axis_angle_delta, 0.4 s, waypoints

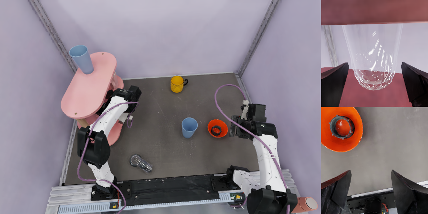R 200 -354 154, 47 -11 -88, -24 -97 0, 67. L 370 336 264, 32 83 -45, -93 37 2, 89. Camera -138 42 972, 55 -2 -84, -7 -100 -2

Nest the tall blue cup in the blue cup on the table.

right position: 0.0 0.0 0.0; rotation: -0.15 0.85 0.50 0.1; gripper: 6.6
left position: -4.6 -11.6 1.9; rotation: -0.43 -0.42 -0.80 25.7; gripper: 8.9
